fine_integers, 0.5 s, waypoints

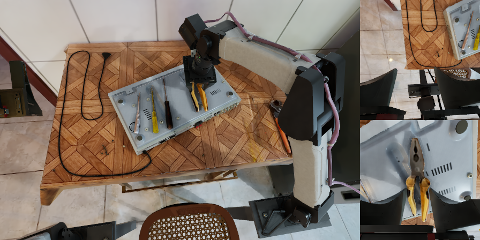R 436 -91 59, 33 -2 -94, 0 -100 2, 51. L 278 359 229, 49 -1 -87, 1 -100 1, 86. Camera 46 58 589, 44 -12 -89, -13 -99 7
43649,-9100,5861,30801,86,5254,5110,27788,35903,22901,30337,120,7850,8584

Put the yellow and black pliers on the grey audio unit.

43741,-9076,6020,30841,140,5267,8026,27799,35815,22882,30417,33,7753,8700
